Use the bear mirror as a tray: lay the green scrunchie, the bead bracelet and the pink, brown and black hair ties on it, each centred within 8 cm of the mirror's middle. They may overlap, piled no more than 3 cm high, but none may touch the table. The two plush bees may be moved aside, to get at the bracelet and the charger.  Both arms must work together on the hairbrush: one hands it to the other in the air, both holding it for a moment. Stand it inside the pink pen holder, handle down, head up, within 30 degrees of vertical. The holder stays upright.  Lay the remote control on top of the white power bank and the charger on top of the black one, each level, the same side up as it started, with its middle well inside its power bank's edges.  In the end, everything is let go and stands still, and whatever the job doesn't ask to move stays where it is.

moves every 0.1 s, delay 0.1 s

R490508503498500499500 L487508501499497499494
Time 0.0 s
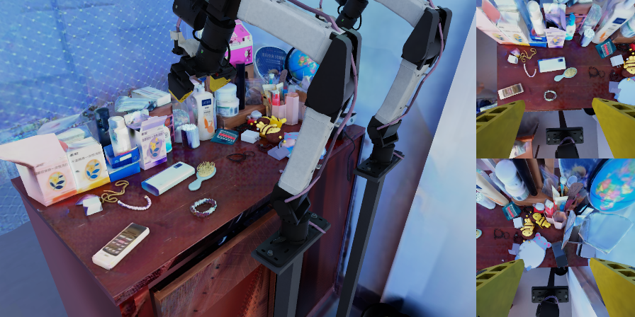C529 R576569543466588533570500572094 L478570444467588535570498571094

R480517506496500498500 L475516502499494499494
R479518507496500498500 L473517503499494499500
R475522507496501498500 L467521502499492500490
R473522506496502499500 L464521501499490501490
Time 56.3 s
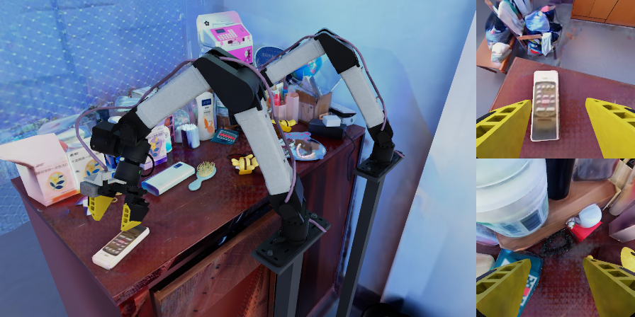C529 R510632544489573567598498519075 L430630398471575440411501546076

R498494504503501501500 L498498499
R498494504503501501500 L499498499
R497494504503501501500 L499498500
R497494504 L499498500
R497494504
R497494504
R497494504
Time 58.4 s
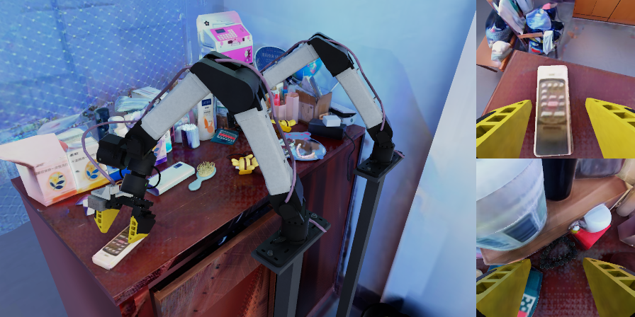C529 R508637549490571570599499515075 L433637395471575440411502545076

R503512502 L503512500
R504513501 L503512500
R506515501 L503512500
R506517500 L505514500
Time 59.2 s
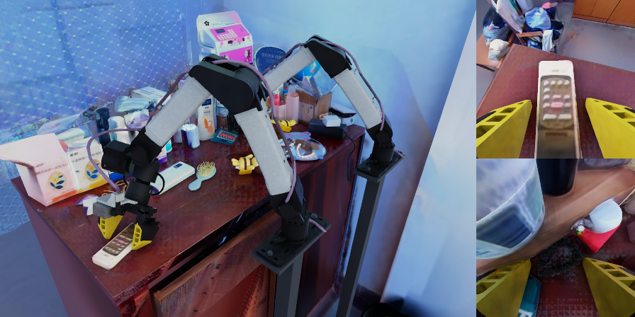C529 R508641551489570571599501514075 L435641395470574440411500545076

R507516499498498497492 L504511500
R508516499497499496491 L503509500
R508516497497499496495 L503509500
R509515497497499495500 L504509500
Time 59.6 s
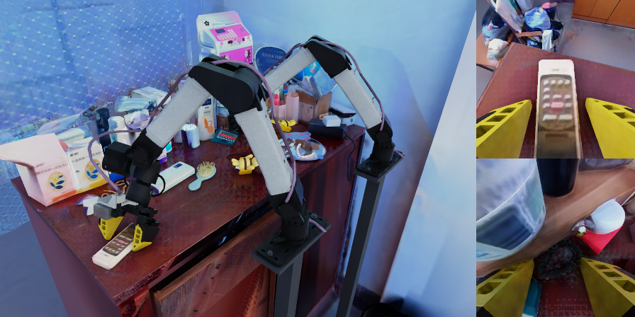C529 R508641551488569571599502514065 L435641395469574440411499545076

R508515497497498496500 L504509500
R507515497497498496500 L504509500
R507515497497498496500 L504509500
R508515497497498496500 L504509500
R507515497497498496500 L504509500
R507515497497498496500 L503508500
R507515497497498496500 L503507501
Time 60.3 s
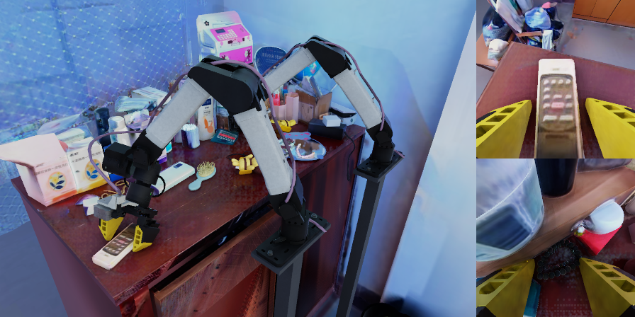C529 R508641551489569571599501514064 L435642394470574440411499545076

R507515497497498496500 L503507501
R507515497497498496500 L503507500
R507514497496498496500 L503507500
R507514496496498496500 L503507500
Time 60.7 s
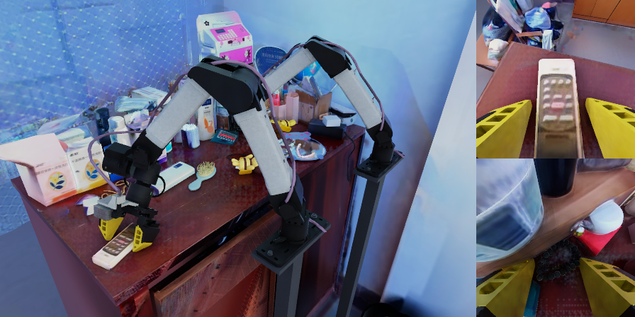C529 R508641552489568572599501514063 L435642394470574440411499545076

R507513496496499496500 L503507501
R506513495496498496500 L503507500
R506513495496498495500 L503507501
R506513495496498495500 L503506501
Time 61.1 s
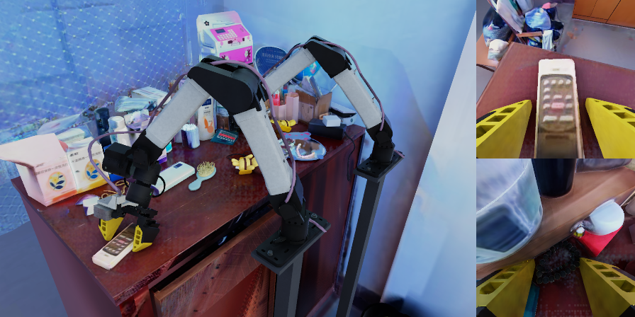C529 R508641552488568572599502514063 L435642394470574440411500545076

R506513495496498495500 L503507501
R506513495496498495500 L503507501
R507513495496498495500 L503507501
R507512495496498495500 L503506501
R506512495496499496500 L503507501
R506511495496499496500 L503506501
R506511496496499496500 L503507501
R506511496496499496500 L503506501
R506511495496499496500 L503507501
R506511496496499496500 L503507501
R506511495496499496500 L503506501
R506511495496499496500 L503506501
R506511495496499496500 L503507501
R506511496496499496500 L503506501
R506511495496499496492 L503506501501500498492
R506511496496499496492 L503506501501500498492
R506511495496499496483 L503506502501500498483
R506511495497499496484 L502506503502500498483
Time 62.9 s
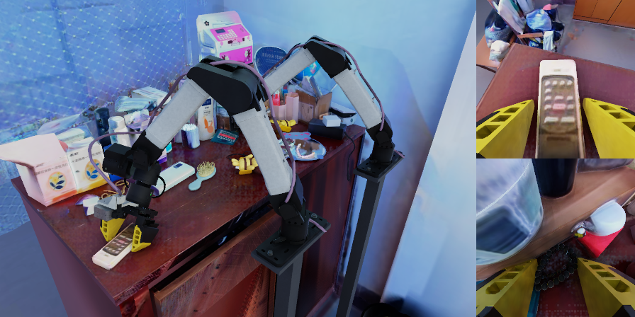C529 R508641552488568572599502515055 L435642394470573439410500544065

R506511494497499496487 L502506503502500498483
R506511494497499496492 L502506503502500498483
R506511494496499496492 L502506504502500498483
R506511494496499496492 L502506504502500498492
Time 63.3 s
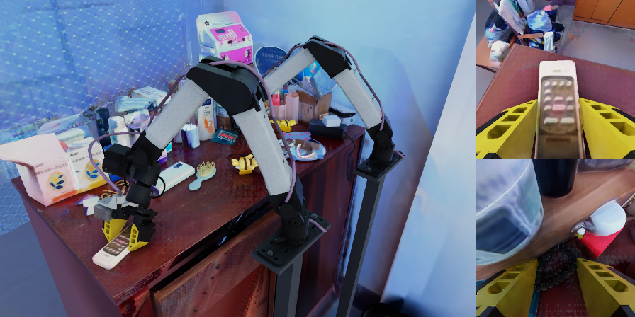C529 R508641552488568572599502515054 L435642394470573438410500544053

R507511494497499496490 L502506504502500498492
R505496493497499497490 L497493505503500499492
R503482491497499498490 L491480506
R503465489497499499490 L486463507503500501490
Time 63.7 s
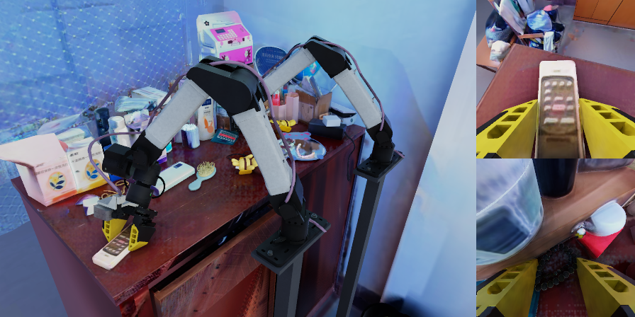C529 R508641552488568572599502515054 L435642394471573439410501544053

R502448487 L482448507502501503490
R501441488499500502490 L484445504500500504490
R497434493502501506490 L489445502499500505490
R494443495503501508490 L496458500499500503490
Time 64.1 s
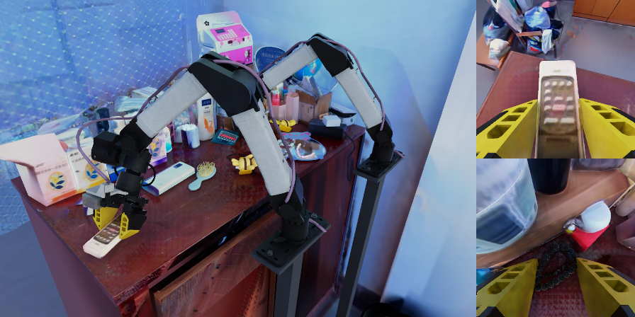C529 R511638550493574567598494517054 L430634396471576441410500544053

R493455496504502508490 L500469499499500503490
R493466497504502508490 L501477499499500503490
R493471497504502507490 L500480499498500503490
R492473498504502508490 L499481499498500503490
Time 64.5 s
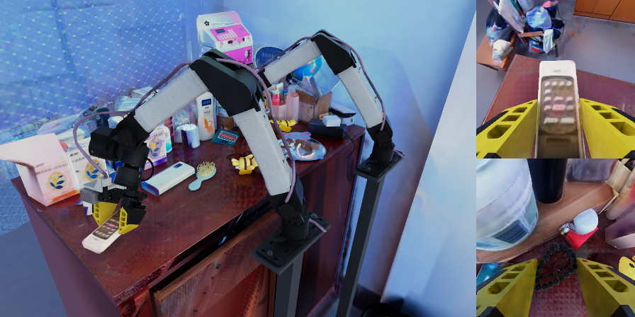C529 R512635549494574567598492517054 L431632396473576441410503544053

R492475498504502507490 L499483498498500503490
R492475498504502507490 L498483499498500504490
R492475498504502507490 L498483499498500504490
R491475499504502508490 L498483499498500504490
R491474499504502508490 L498483499498500504490
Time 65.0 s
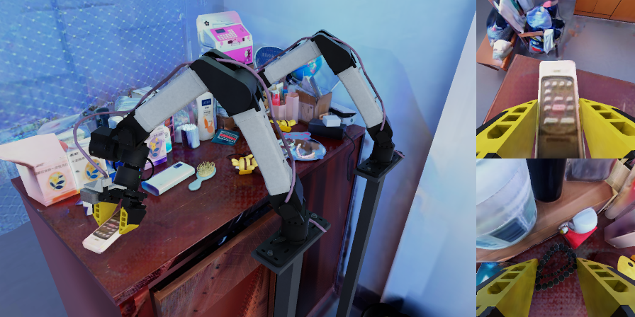C529 R512635549495575567598492517054 L431632396474576441410503544053

R491474499504502508490 L498483499498500504490
R491474499504502508490 L498483499498500504490
R491474499504502508490 L498483499498500503490
R491474499504502508490 L498483498498500503490
R491475500504501507490 L498483499498500504490
R492475501504501507490 L497483499498500504490
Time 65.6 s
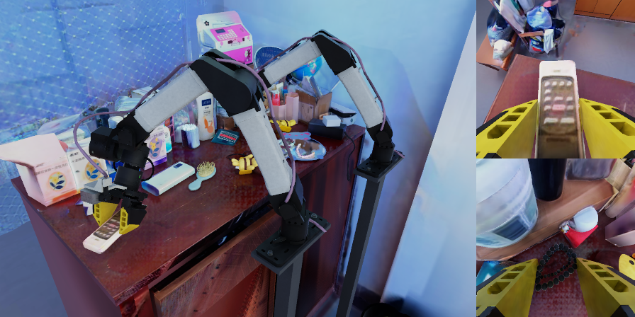C529 R512635548494574567598493516054 L431632396474577441410503544053

R494477503504501506490 L497483499498500504490
R496482504503501504490 L497483499498500504490
R497484504503501504490 L497483499498500504490
R497485504503501503490 L497483499498500504490
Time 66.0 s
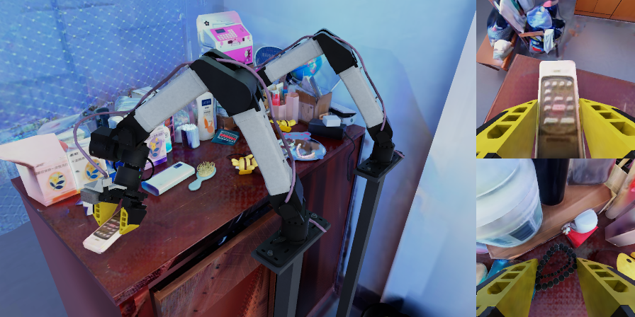C529 R511632548492574567599495516054 L431632396474577441410503544053

R497485504503501503490 L497483499499500504490
R497485504503501503490 L496484498499500504490
R497485504503501503490 L496487498499500504490
R497486504503501503490 L496492499498500503490
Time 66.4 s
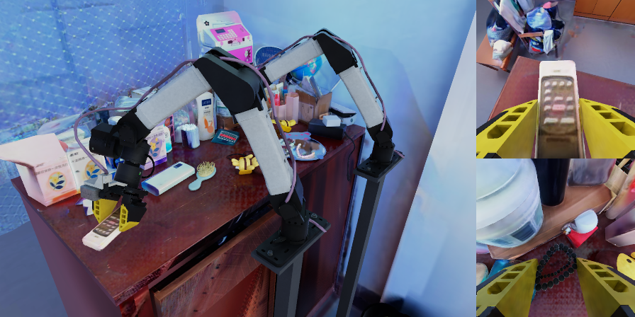C529 R511632548492574567599496516054 L431630396473576441410502544053

R498487503503501503490 L497493499
R499490502502501502490 L497493499
R499493502 L498494498
R499495501 L498494498
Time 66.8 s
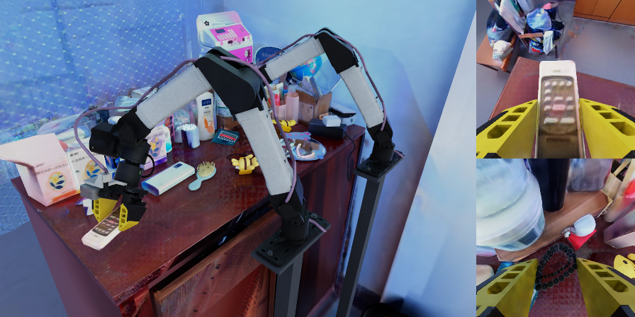C529 R510630548491573568599497516054 L431630396473576441410502544053

R499496501 L497494499
R500497501 L498494499
R500497501 L498494499
R500497501 L498494498
R500497501 L497494498
R500497501 L498494498
R500497501 L498494499
R500497501 L498494499
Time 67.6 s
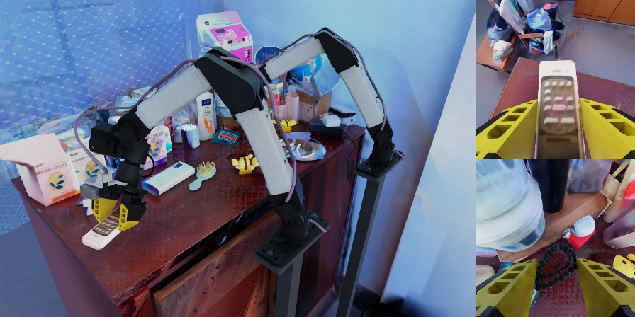C529 R510629548491572569599497515054 L431629396473576441410502544053

R499497500 L498494499
R499498500 L498494498
L498494498
L498495499
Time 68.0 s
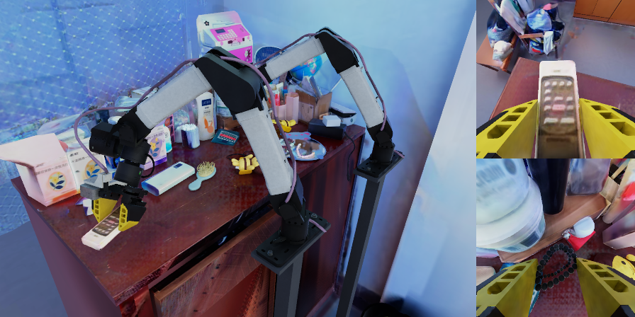C529 R510629549491572569599497515054 L431629396473576441410502544053

L498495499
R507490489 L501484512499502501490
R515480479 L503474524500503501490
R527476473 L504470536500504501490
R536480473500502499490 L505473543500504502490
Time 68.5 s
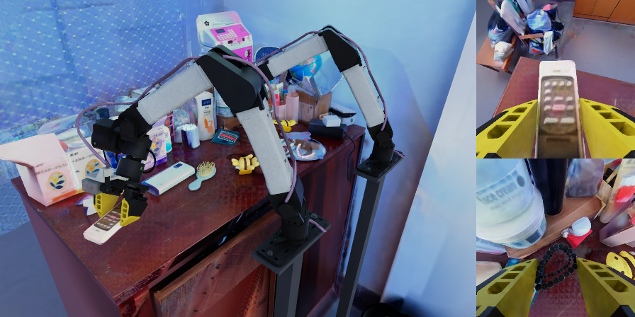C529 R511624545489571569599500516054 L432626400472576441411502546053

R543489477499504497490 L507480542500503500490
R534500485499504496490 L509490528
R538506488499504495490 L509494527499501498490
R542509489499504495490 L510499530499501497490
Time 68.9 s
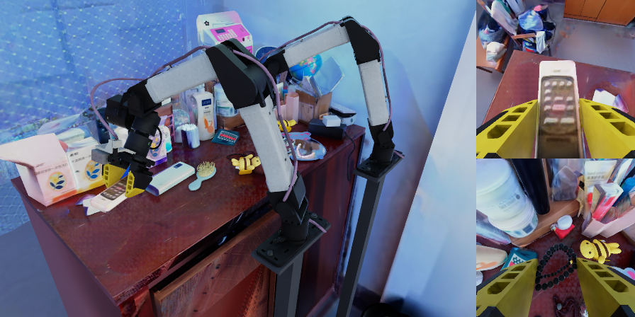C529 R520615538489571570599502514054 L432619414465576444414498551053

R550509488499505495490 L511501537498502497490
R538506491499504496490 L508504531498502497490
R537506492499504497490 L512507530498502496490
R540510492499505497490 L514507529497501496490
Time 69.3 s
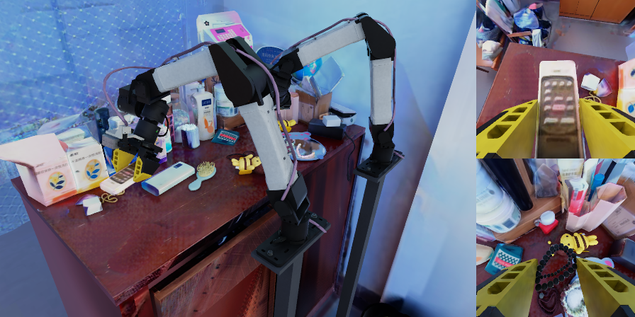C529 R532614535492571570600501510054 L435616426463576447416496554053

R549513489499505496490 L516505535497502496490
R539511491500504496490 L513505529497502497490
R536517492500504496490 L516505529497502497490
R536524493500504496490 L519505528496501496490
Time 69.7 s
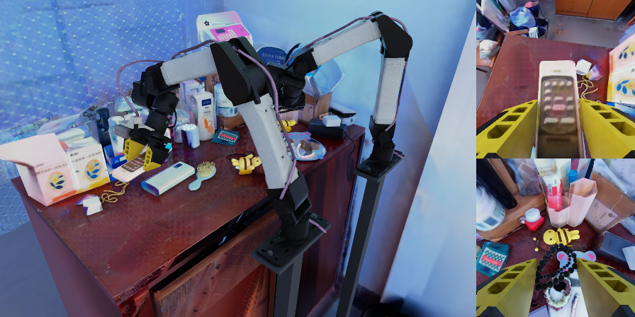C529 R544614532495571570600502506054 L439615437461576449418496557053

R542532492500504496490 L521504533496501496490
R532525494500503497490 L518506526496501496490
R519527497 L520511525495502496490
R510532499 L521516525494501496490
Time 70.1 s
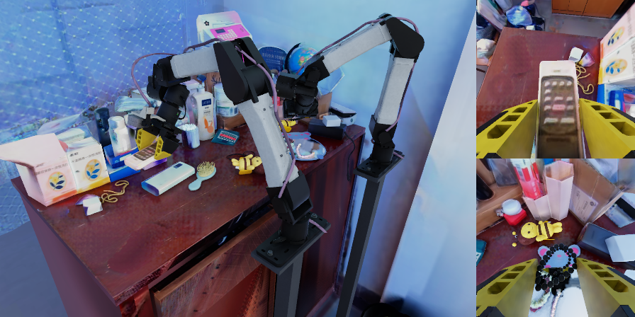C529 R555620530499571570600499502054 L444613448458576450420495560053

R511541499 L522519530494501497490
R509533499 L517517522495501497490
R506530500 L512526514495500497490
R504527501501501498490 L505532505496499497490
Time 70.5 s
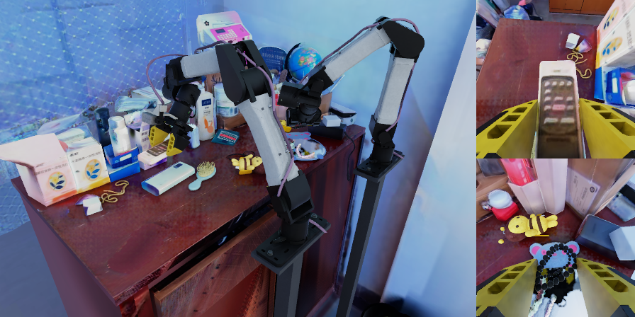C529 R558627529499571570600500502054 L450616458457576451422496562053

R507529500501501497490 L501539502495498497490
R508526500501501496490 L501538503496499497490
R508523500501500496490 L502535502496500497490
R508521501501500496490 L502531501497500497490
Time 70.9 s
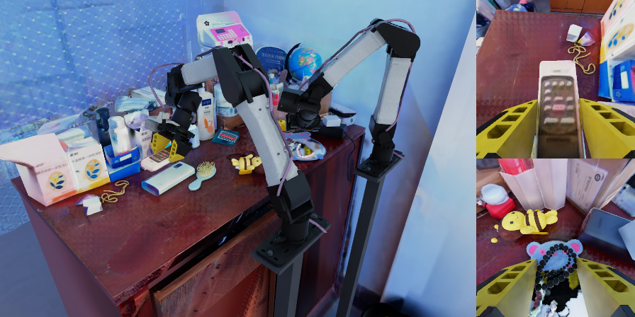C529 R558632530498570571600501501054 L450623460458575449421497561053

R509521500501500496490 L502529500497500497490
R510521500501500495490 L502529500496500497490
R510518500501500495490 L503526500496500497490
R509517499500500495490 L504525499496500497490
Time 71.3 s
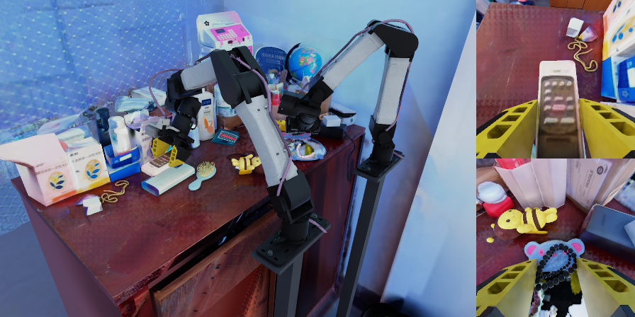C529 R558634530498570572600502501054 L449627460458575450421496561053

R508516498499500495490 L505524498496500497490
R508516497498500495490 L505524497496501496490
R508517496497499495490 L505525497496501496490
R508516496497499495490 L505523498495501496490
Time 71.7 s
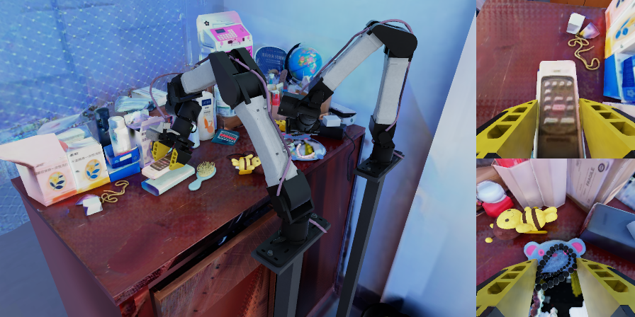C529 R558635530498569572600503501054 L449630461458575450420496560053

R508516496497499495490 L504520498495501496490
R509517496497499494490 L504518498495501496490
R509517496497499494490 L504515497496501496490
R509517496497499494490 L504514498496501497490
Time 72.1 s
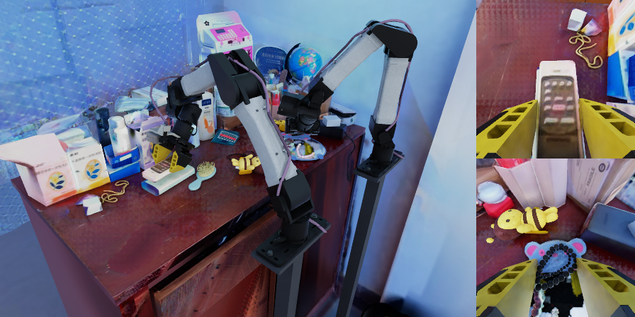C529 R558635530497569572600503501054 L449632461458575449420496561053

R509517496497499494490 L504514497496501497490
R509517496497499494490 L505514497496501496490
R508514496497499495490 L505514497496501496490
R505508497498499497490 L505514496495501496490
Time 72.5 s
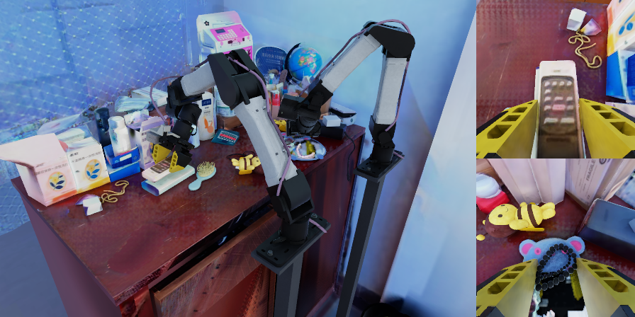C529 R559638530499570571600500501054 L449632461458575450421496561053

R502503498 L505514496495501496490
R501502499 L505514496495501496490
R501502499 L505514496496501496490
R501502499 L505514496495501496490
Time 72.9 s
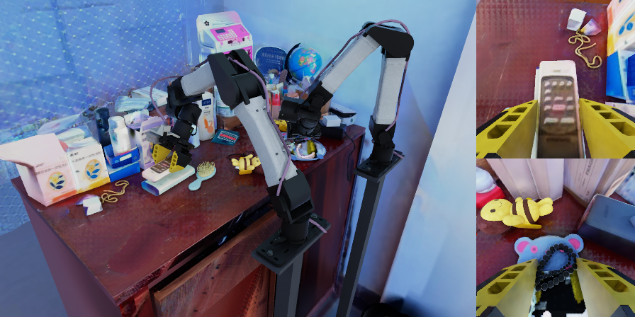C529 R560639529500571571600499501054 L449632461458575450420496561053

R501502499 L505513497496501496490
R501502499 L504511497496501497490
R501501499 L504510497497501497490
R501501499 L504510498497501497490
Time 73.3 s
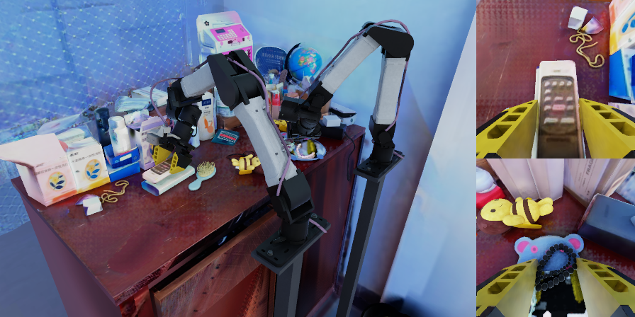C529 R560639529500571571600499501053 L449633461458575449420497561053

L504510498497501497490
L504509498497501497490
L504509498497501497490
L504509498497501497490
L504509498497501497490
L504509498497501497490
L504509498497500497490
L503507497497500498490
L502504498
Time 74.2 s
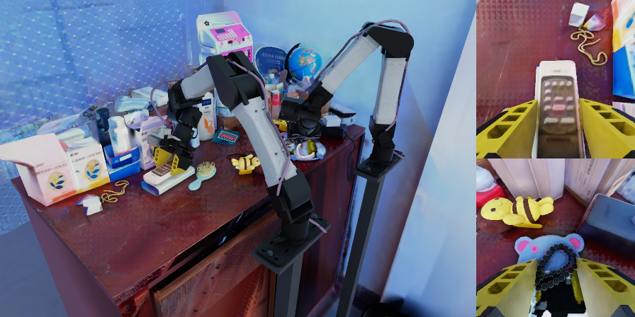C529 R560639529500571571600499501053 L450635461459575448421499561053

L502500498
L501499498
L501499498
L501499498
L501499498
L501499498
L501499498
L501499498
hold
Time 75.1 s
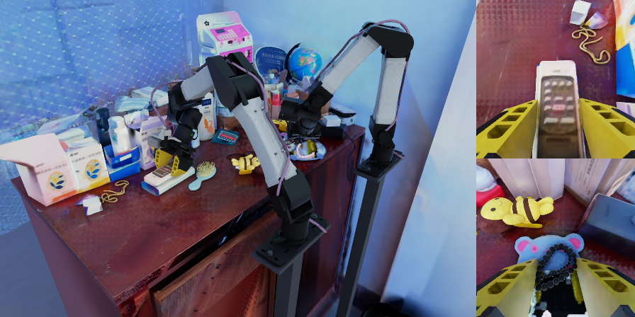C529 R560639529500571571600499502053 L450635460459575447421500561053

hold
hold
hold
R500500500500501500519 L500500500500500500517
R500500500500501500519 L500500500500500500517
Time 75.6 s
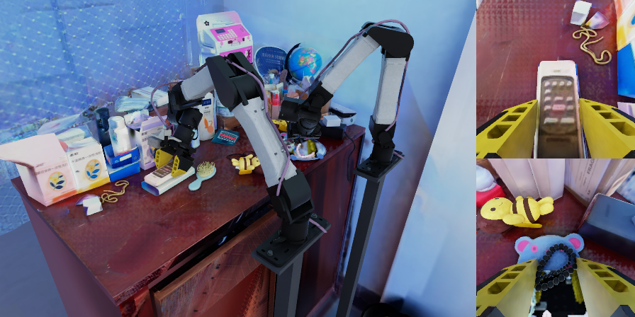C529 R560639529500571570600499502055 L450635460460575447421501561054

R500500500500501500514 L500500500500500500512
hold
hold
hold
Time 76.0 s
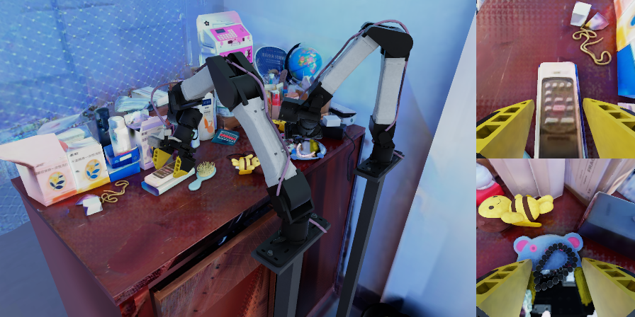C529 R560639529500571570600498502071 L450635460460574446421501561068

R496482501 L501484500
R492466502 L501468499
R486455500498497499500 L507464498506498497500
R483449498495495498500 L512465498512495496500
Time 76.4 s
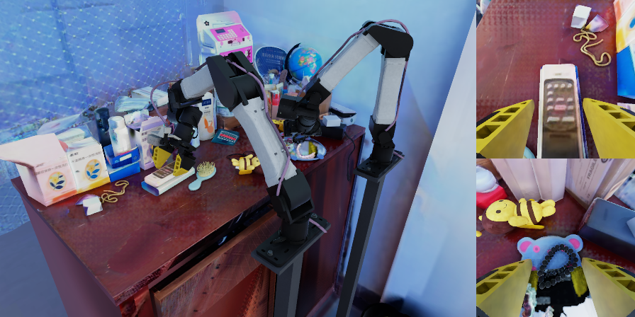C529 R558635529501572570600497501071 L450632460460574446421503561068

R489459497495494496500 L515472497514494495500
R488476493491490492500 L520483499518492492492
R488490490487486488500 L524496498521490489492
R481497488484483488500 L528504498524489487488
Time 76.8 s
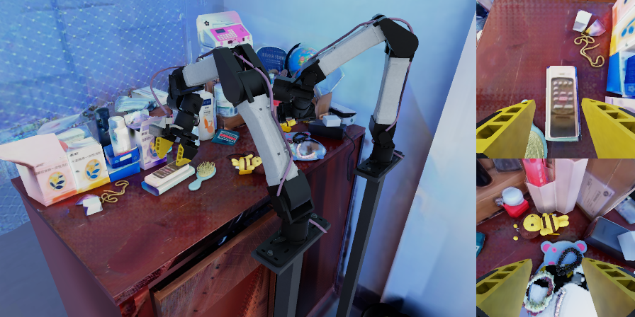C529 R551624528498576565600496508071 L454626459465580452419500559063

R475502487483481488500 L527504503527488487492
R474505486483479489500 L525501510530488489491
R474505487483479490500 L524499516532488490494
R474504486483478492500 L524498517532488489491
